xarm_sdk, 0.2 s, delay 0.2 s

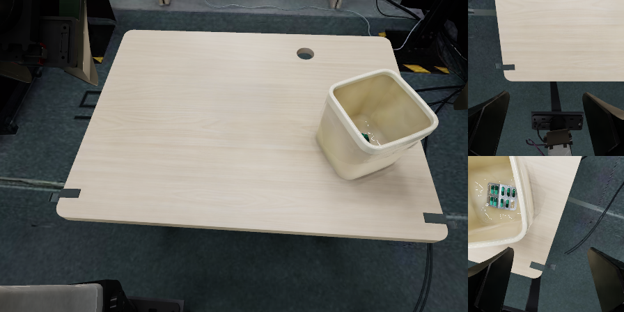R 356 -271 211, 54 18 -82, 30 -95 -1, 87. L 278 354 308, 49 0 -87, -1 -100 0, 87. Camera 26 105 561, 49 5 -87, 7 -100 -2
right.set_servo_cartesian([356.2, -271.4, 210.8, -179.0, -34.6, 17.0])
right.set_gripper_position(850)
left.set_servo_cartesian([278.2, 353.9, 308.0, -179.9, -29.3, -0.4])
left.set_gripper_position(850)

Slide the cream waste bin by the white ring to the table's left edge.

right.set_servo_cartesian([388.8, -228.8, 196.4, -179.3, -43.0, 24.9])
